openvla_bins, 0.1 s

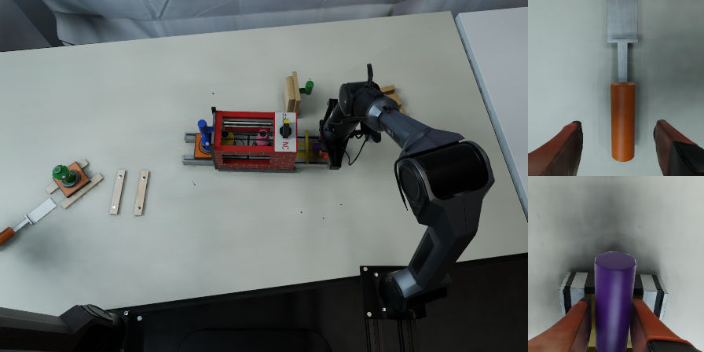R 146 -70 899, -13 33 94, -2 94 -33, 22. L -586 121 793, 8 24 97, 70 68 -22, 48. Camera 869, 2 -33 -94

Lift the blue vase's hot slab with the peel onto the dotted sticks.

128 128 128 128 128 128 28 129 130 132 128 127 128 123
